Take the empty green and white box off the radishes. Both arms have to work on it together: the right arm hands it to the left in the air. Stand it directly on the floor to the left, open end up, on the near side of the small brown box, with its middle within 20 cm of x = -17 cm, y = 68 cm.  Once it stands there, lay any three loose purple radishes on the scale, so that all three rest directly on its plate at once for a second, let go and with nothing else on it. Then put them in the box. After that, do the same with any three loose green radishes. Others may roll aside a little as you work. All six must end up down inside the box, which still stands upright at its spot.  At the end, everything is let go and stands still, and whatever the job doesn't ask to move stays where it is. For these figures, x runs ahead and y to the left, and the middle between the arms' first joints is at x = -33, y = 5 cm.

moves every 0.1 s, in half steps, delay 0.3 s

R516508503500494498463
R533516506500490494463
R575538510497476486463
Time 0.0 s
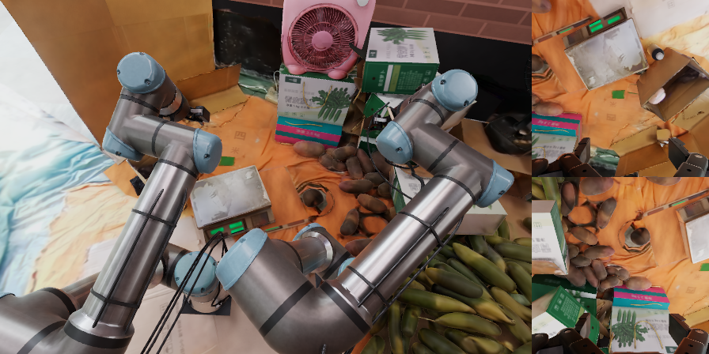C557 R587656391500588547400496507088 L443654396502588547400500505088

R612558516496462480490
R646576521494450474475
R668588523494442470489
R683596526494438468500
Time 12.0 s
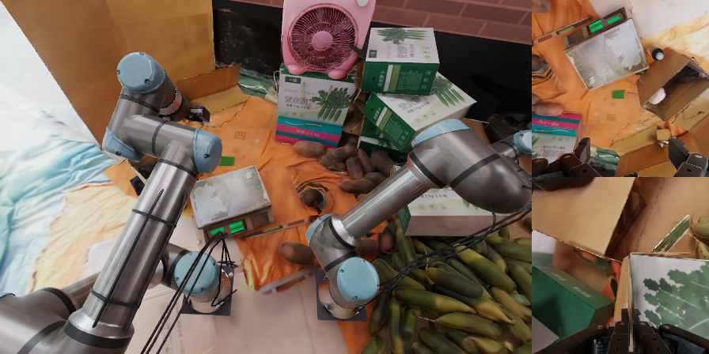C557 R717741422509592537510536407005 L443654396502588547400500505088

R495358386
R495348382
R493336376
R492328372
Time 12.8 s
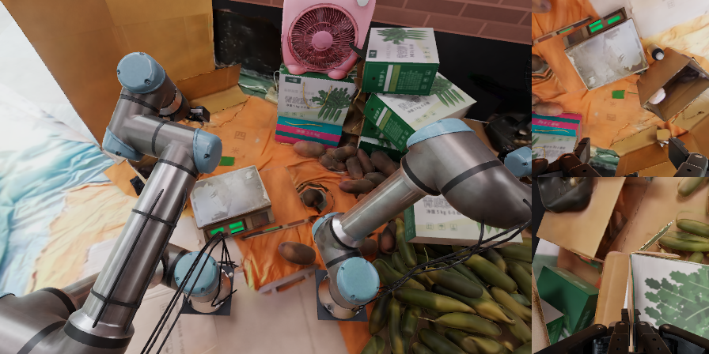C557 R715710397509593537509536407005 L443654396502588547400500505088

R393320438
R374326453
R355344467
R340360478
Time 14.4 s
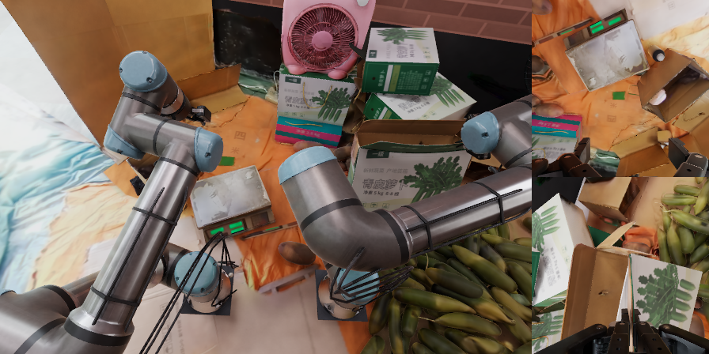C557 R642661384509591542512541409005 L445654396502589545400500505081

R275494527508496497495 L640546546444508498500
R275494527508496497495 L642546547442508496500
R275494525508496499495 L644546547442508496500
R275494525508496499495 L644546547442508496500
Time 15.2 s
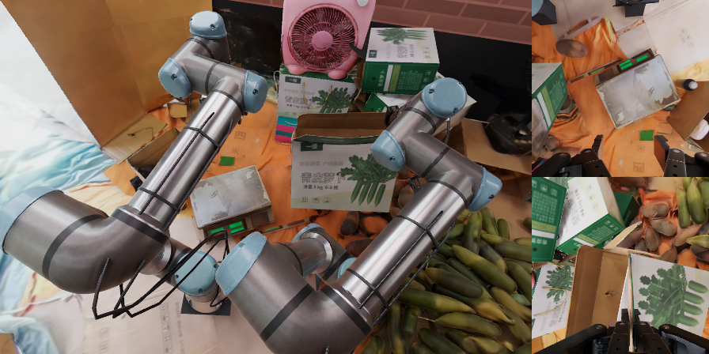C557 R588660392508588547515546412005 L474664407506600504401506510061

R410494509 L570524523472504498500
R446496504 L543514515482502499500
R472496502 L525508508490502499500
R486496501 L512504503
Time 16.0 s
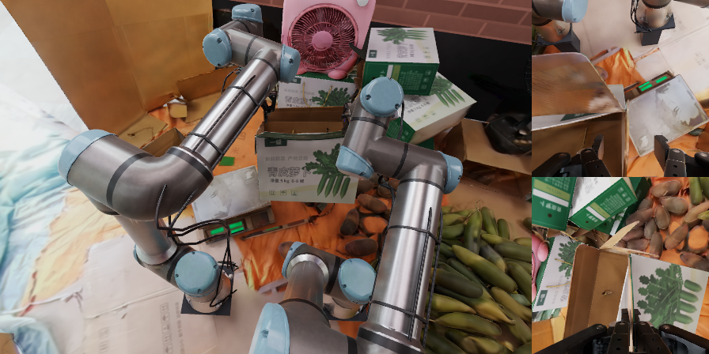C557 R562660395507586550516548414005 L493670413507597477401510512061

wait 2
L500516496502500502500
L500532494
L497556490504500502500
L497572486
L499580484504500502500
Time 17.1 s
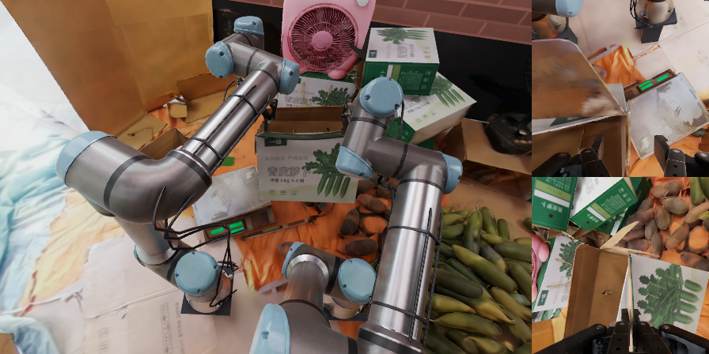C557 R562659395508586550516549414005 L494678412506597478401509513061

L500530494502500500460
L500516496502498500460
L500508498
L500504498500498500460
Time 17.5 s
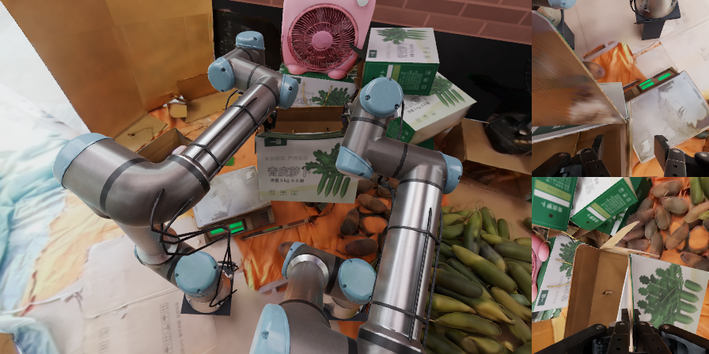C557 R561660395508586550516549414005 L494686410506598479401509513061

L498502498500500500468
L498500498500500500480
L498498500500500500480
L498498500500500500492
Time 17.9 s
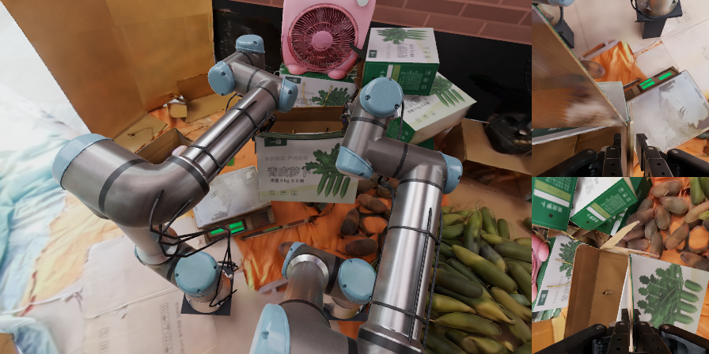C557 R561660395508586550516549414005 L494688410506598479401509512021

L498498500500500500492
L500498500500500500492
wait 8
R500498500500500500523
R500498500500500500523
R500498500500500500523
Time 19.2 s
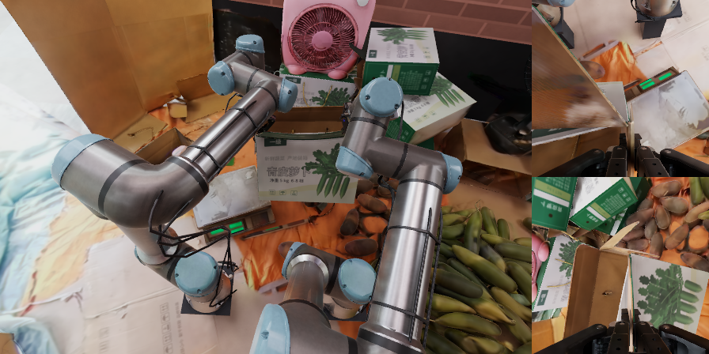C557 R561660395508586550516549414005 L494688409506598479401509512009

R500498500500500500523
R498498500500500500513
hold
hold
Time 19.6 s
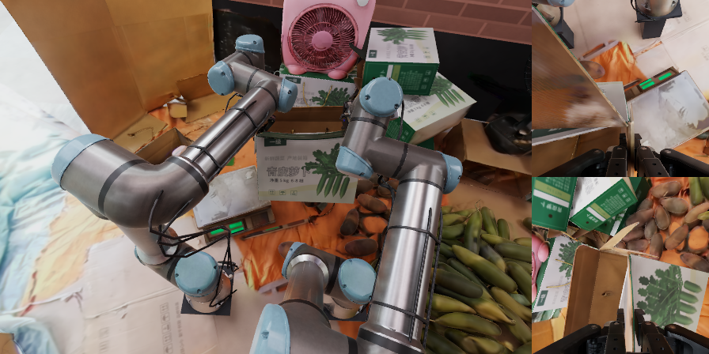C557 R562660395508586550516548414021 L494688410506598479401509512009

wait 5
R500484494
R497466486
R496432472
R493402458
R481422491496508504500
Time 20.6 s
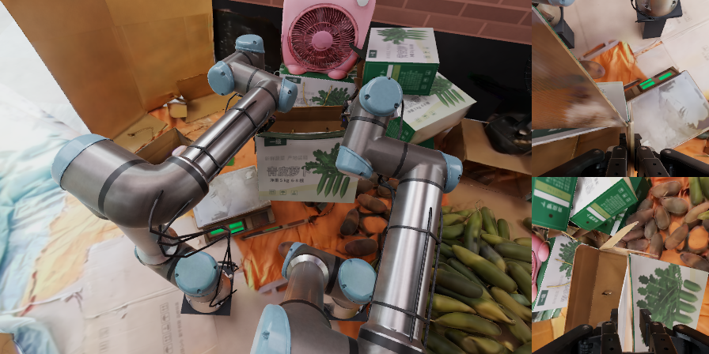C557 R561659395508586550516548414028 L494688410506598479401509512009

R470450528490516507500
R459492573487524511500
R452526606483528511500
R461556619485526511475
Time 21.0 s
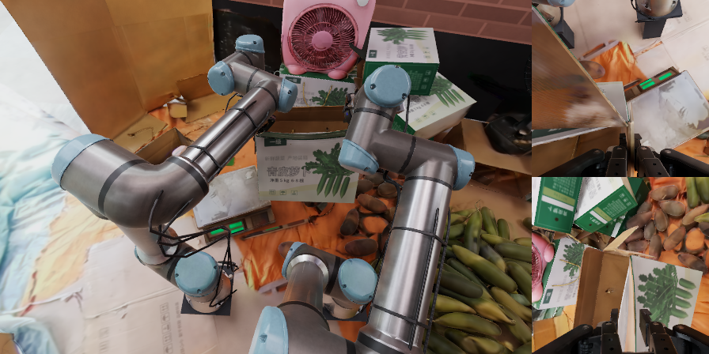C557 R560650392508587549515548414028 L494688410506598479401509512009

R469578625488520507475
R485596619492514505475
R497608615496508502490
R505610614494504502488
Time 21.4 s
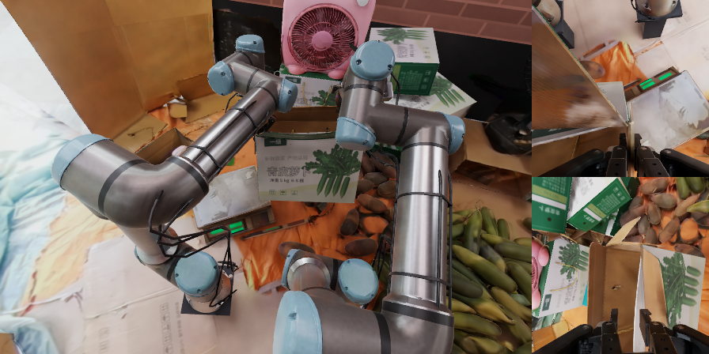C557 R556652402509590543504543410028 L494688410506598479401509512009

R509610614490504501500
R511592623478502502500
R512576631466504503500
R510564638458504501497
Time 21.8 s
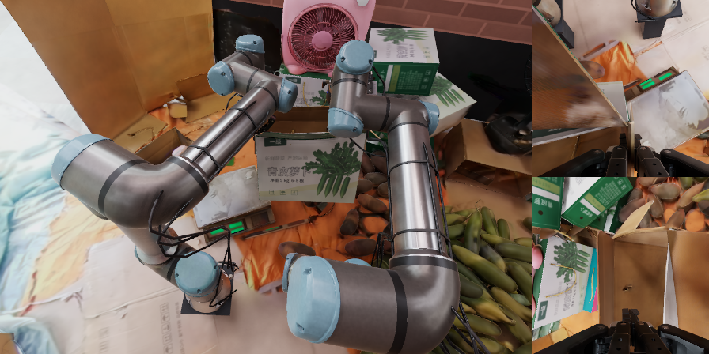C557 R555663416509591540499540408003 L494688410506598479401509512009

R510560638452504502497
R512570627450504502497
R511580618450504502497
R511592593456504503500
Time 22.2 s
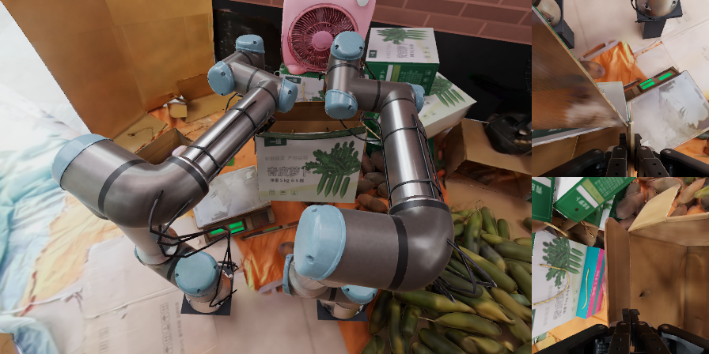C557 R556673432509595529497529404003 L494688409506598479401509512009

R511600571464502503500
R511608541474502502500
R509614517484500501500
R508560503490500501500
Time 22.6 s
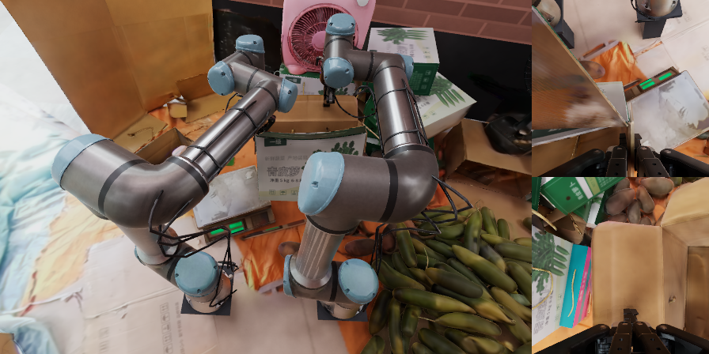C557 R557682446508599509496509401000 L494688409506598479401509512009

R506508496
R506444496
R504396496
R504386498
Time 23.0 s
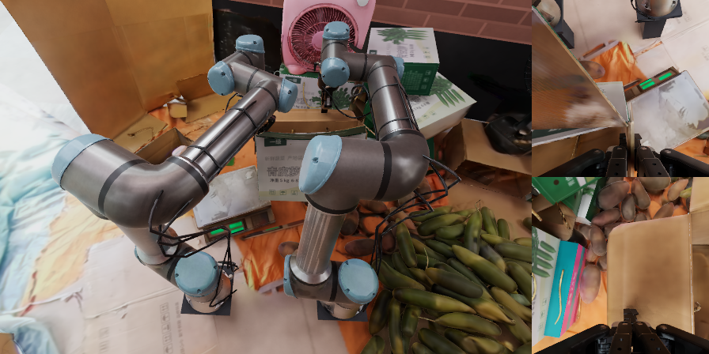C557 R558693450508600500495501400000 L494688409506598479401509512009

R504392498
R502422498
R502450498
R502472498
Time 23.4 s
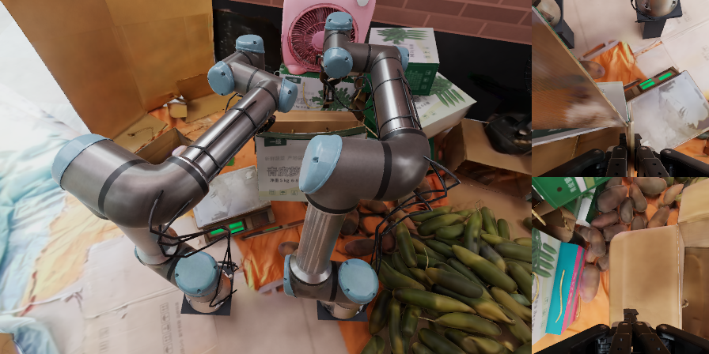C557 R558685449507600499495499400000 L494688409506598479401509512009

R502484500
R502492500
R502494500
hold
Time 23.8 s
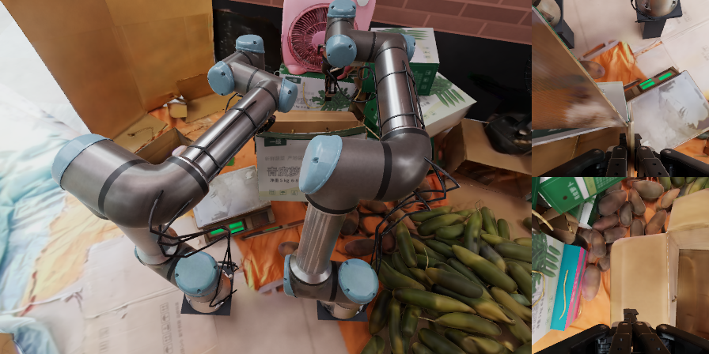C557 R558678449507600499495499400000 L494688409506598479401509512009

hold
hold
L483500491502500500492
L467500484504498502492
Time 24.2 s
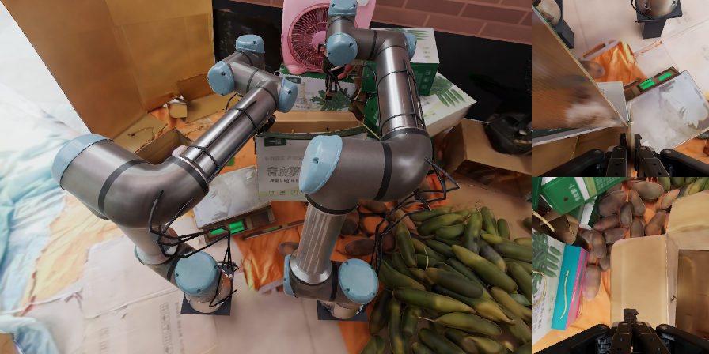C557 R559677449507600499495499400000 L494688409506598479401509512009

L421498462510496501492
L381496443514494503492
R507516485500500500540 L348496425518492505492
R514528473500500502540 L325494413520490504492
R533560437500498504540 L312494406522490504492
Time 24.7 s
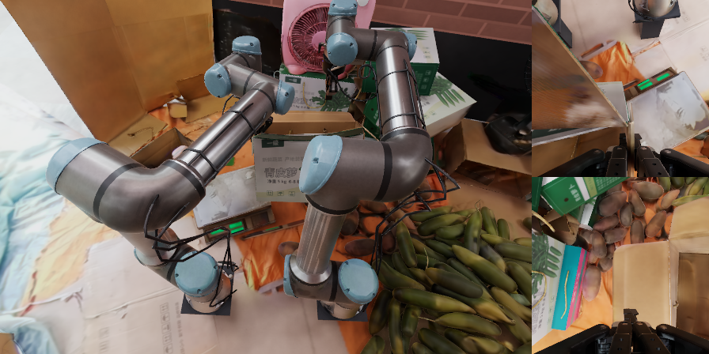C557 R559676449507600499495500400000 L490688408506598481401508512009

R551588406500498506540 L306494400524490504492
R565614379500496506540 L302496399525490506492
R574632360499496508540 L302496399525490506492
R579642350499496508539 L300496397525488506492
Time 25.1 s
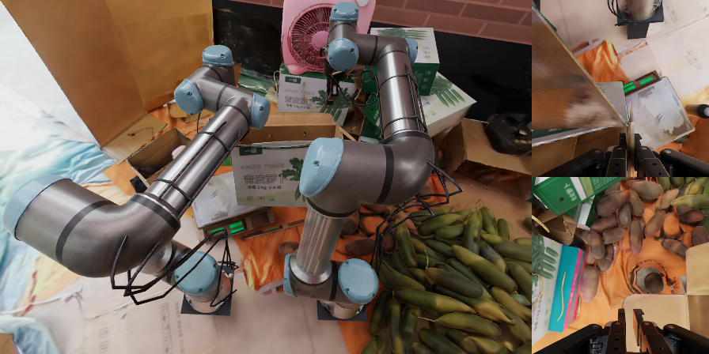C557 R561680446507600499495500400020 L470687398505599489401506509009

R583648345499496508538 L300498397525488506492
R582650343499496510529 L302500399522490504492
R582650341499494510515 L302504399520490504492
R582650341499494510500 L302510399518492505492
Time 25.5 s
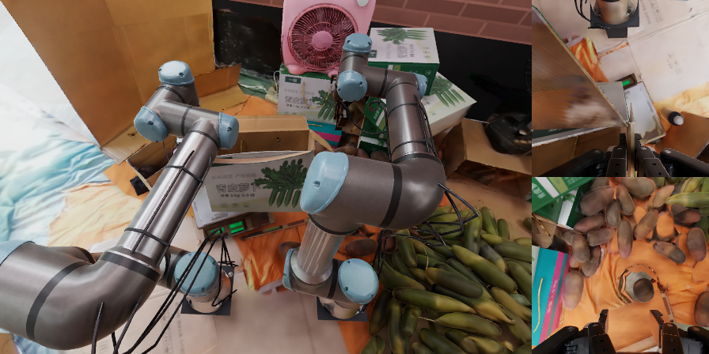C557 R569695430504600499497499400057 L446686386503600499400503505009

R582650341499494510500 L302514399518492505492
R582650341499496508500 L302520401516492505492
R582650341499496508500 L302524401514494503492
R582650341499496508500 L302532403512494503492
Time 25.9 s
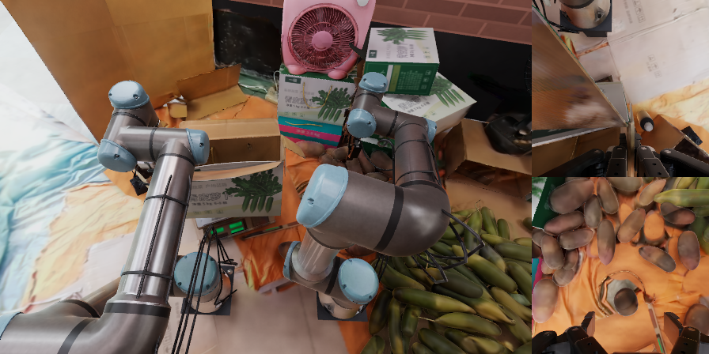C557 R580713411500600499499499400079 L422687375501600508400501501009

R582650341499496510500 L302538403510494503492
R582650341499494510500 L300542403510496501492
R580650341499494510500 L300546403508496501492
R580650341501494510500 L300548405508496501492
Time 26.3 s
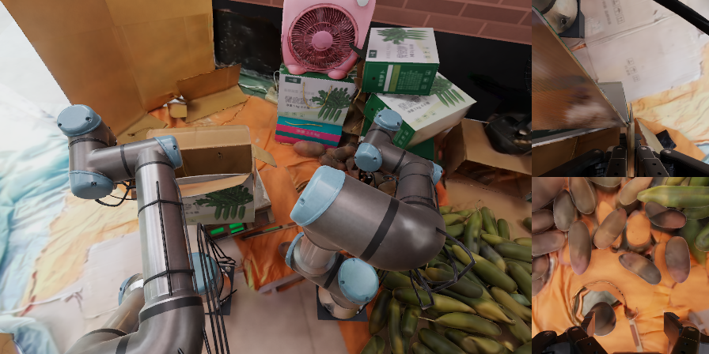C557 R590731393497600498501498400079 L398689363500599515400500498009

R580650341501494510500 L300546405508496501492
R575650348499496508500 L300546405508496501492
R567650356499496508500 L300548405508496503492
R546652388498498506500 L302550407508496503492
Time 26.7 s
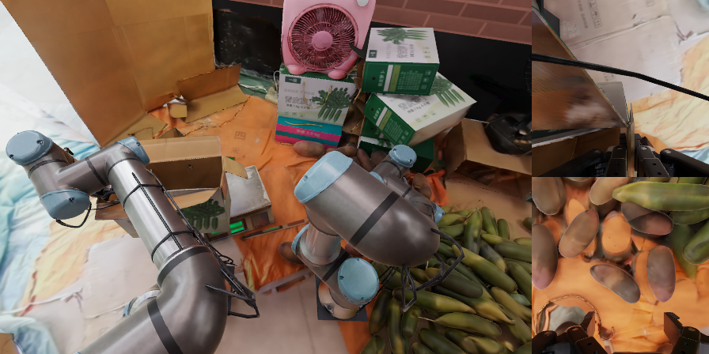C557 R601749374493600497504498400079 L375695352499598518400499497009

R528654416 L305552409508498503492
R510636447 L315562414506498502492
R500614468 L325572419506498502492
R497578482 L342588430
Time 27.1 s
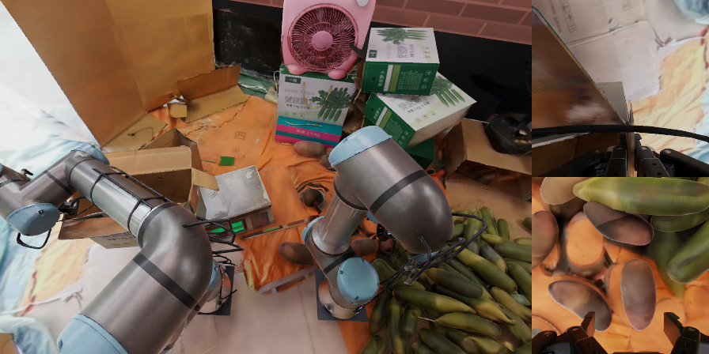C557 R609767357490599497505497400079 L351700342498598521400499495009

R495548490 L357602437
R498526494 L378618449
R498514498 L393632458
R500506498 L407640465
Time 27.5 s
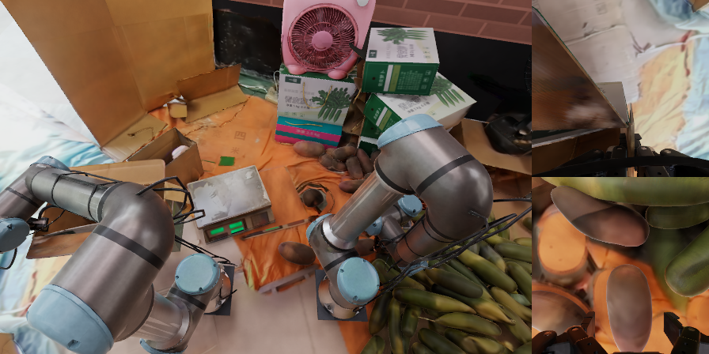C557 R610781352489599497505497400079 L330708332497597524400498494009

L418646470
L434626477
R500496502 L446606482
R500496502 L465572489
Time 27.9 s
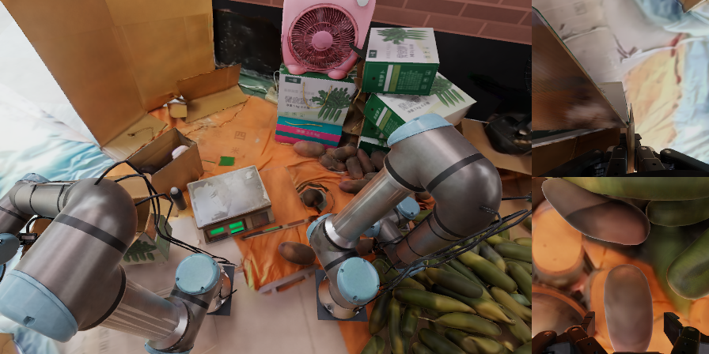C557 R610784351489599497505497400079 L316723327497597524400498494009

R500496502 L479544492
R502496502 L488524495
L494512496
L498506498
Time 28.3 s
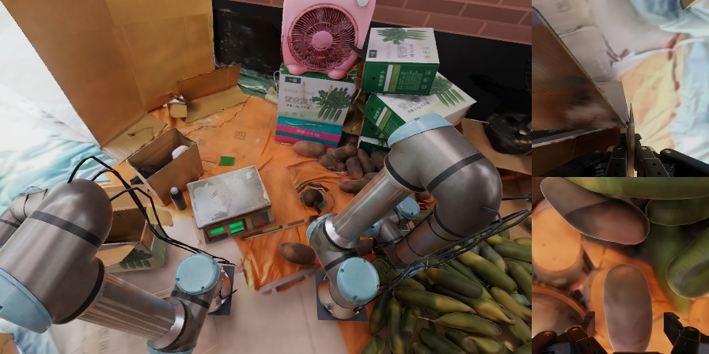C557 R610784351488599497505497400079 L309737325497597524400498494009

hold
hold
L500502500
L500504500
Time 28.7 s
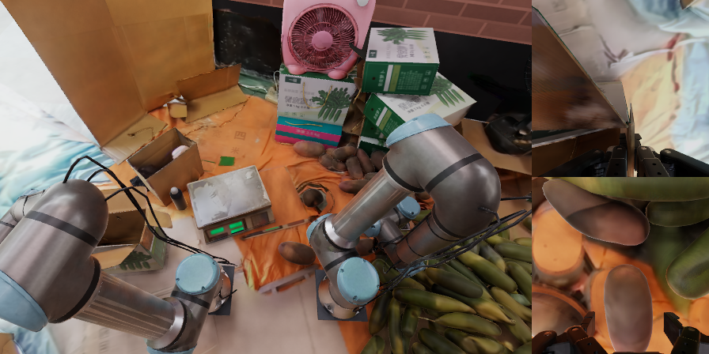C557 R610784352489599497505497400079 L308739324497597524400498494009

L500506500
L500506500
L502508500
L502508500
L502508500
L502508500
L502508500
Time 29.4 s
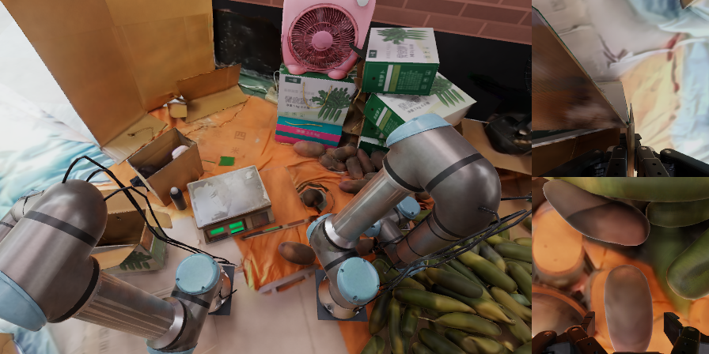C557 R610784352489599497505497400079 L308740324497597524400498494009

L502508500
L502508500
L500508500
L500508500
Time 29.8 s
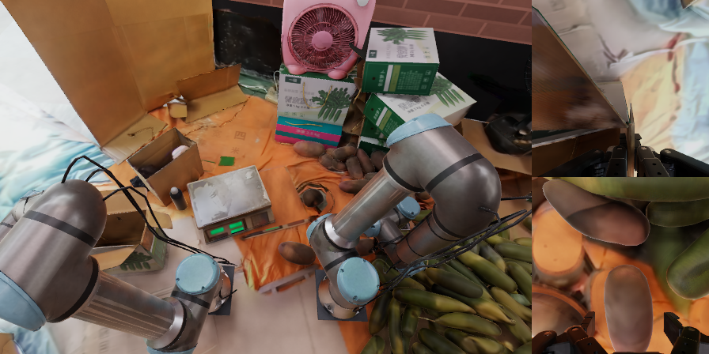C557 R610784352489599497505497400079 L308741324497597524400498494009

L500510500
L502510500
L502510500
L502508500
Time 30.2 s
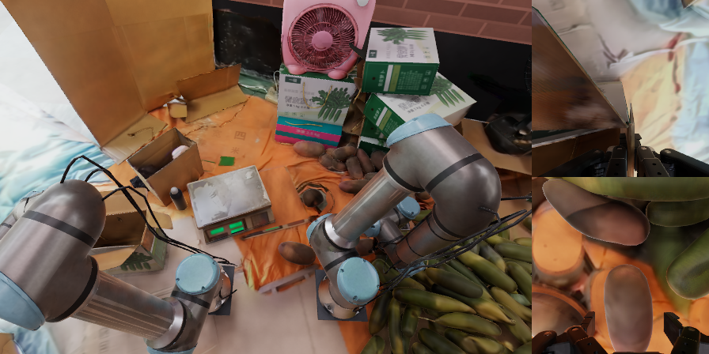C557 R610784352489599497505497400079 L308741324497597524400498494009

L502508500
L502508500
L502508500
L502508500
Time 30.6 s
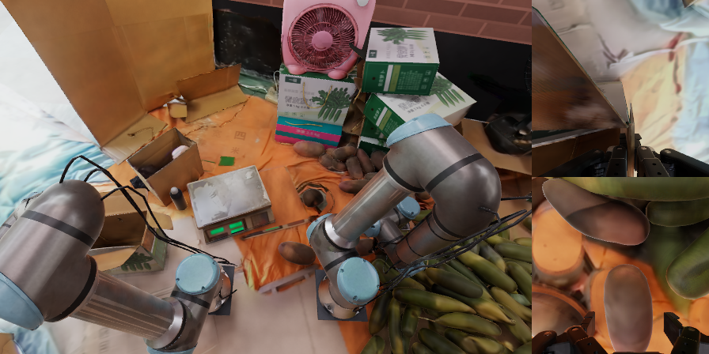C557 R610784352489599497505497400079 L308743324497597524400498494009

L502506502
L502508500
L500500500
hold
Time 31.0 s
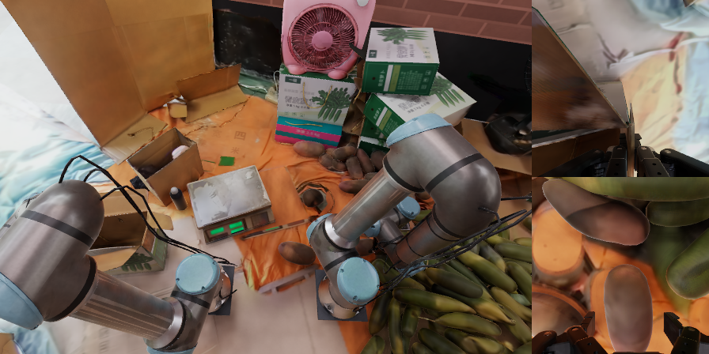C557 R610784352489599497505497400079 L308743324496597524400498494009

L502498500
L502496500
L502494500
L500494500
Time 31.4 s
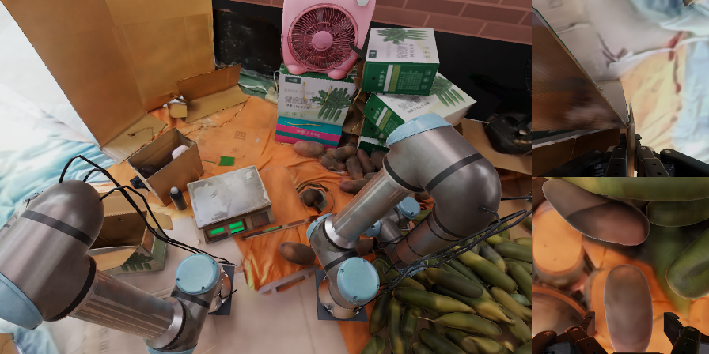C557 R610784352489599497505497400079 L308743324496597525400498494009

L500494500500500500532
L500494500500500502532
L500494500500500502532
L500494500500500502532
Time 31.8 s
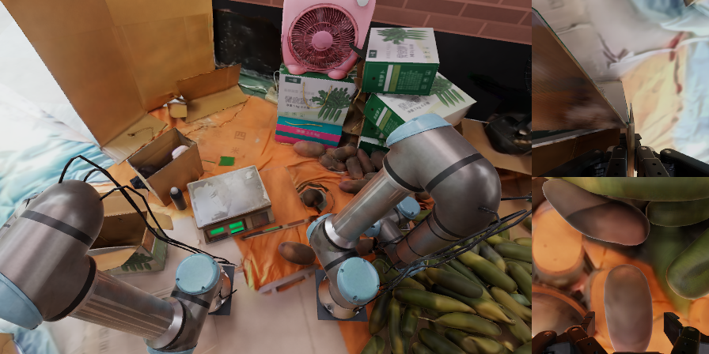C557 R610784352489599497505497400079 L308743324497597524400498494009

L500498500500500500520
L500498500500500500506
hold
hold
